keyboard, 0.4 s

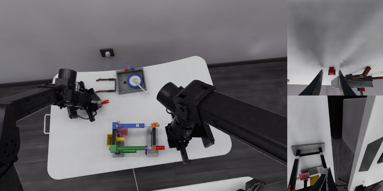R 85 596 68, -15 92 -35, 11 -34 -94, 0. L -182 725 256, 46 87 18, -36 0 93, 25. Camera 743, 0 93 37, 100 0 0

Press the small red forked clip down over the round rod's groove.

L> f1
